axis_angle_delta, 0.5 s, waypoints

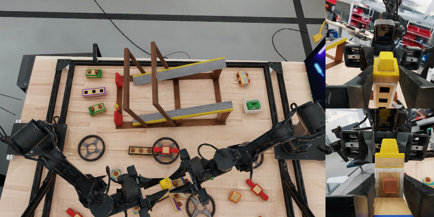R -180 -5 174, -38 92 -6, 90 35 -27, 31. L -184 21 195, 35 -94 1, -89 -33 32, 31. Camera -289 24 1029, 40 0 -92, 2 -100 1

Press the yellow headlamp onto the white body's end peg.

right position: 0.1 0.1 0.9; rotation: 0.89 0.34 -0.30 1.6; gripper: 1.3
left position: 0.2 0.2 0.7; rotation: 0.59 -0.73 -0.35 1.6; gripper: 1.3
